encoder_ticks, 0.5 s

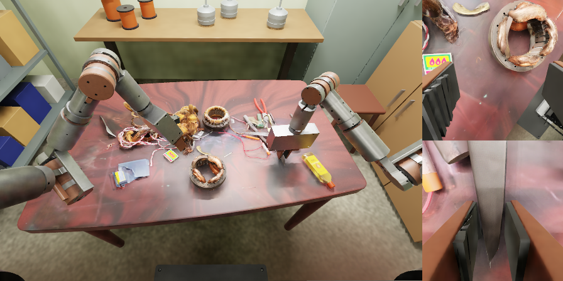R joints -51 66 62 -93 41 115 37, 575 -270 30, 1 0 -100, 9 -100 0, 17. L joints -130 -90 131 -112 -44 114 -35, 531 108 169, 0 -37 -93, -71 -66 26, 59. Torso joints 438. Base. Head 0 52. Camera 156 -2 660, 61 0 -79, 0 -100 0
1465,2795,2757,989,2514,3355,2470,17,574,1029,3539,770,1542,3346,1654,59,438,0,0,2048,2047,2639

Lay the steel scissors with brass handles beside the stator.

1504,2789,2771,938,2562,3436,2465,0,574,1029,3539,770,1542,3347,1654,58,438,0,0,2048,2048,2638
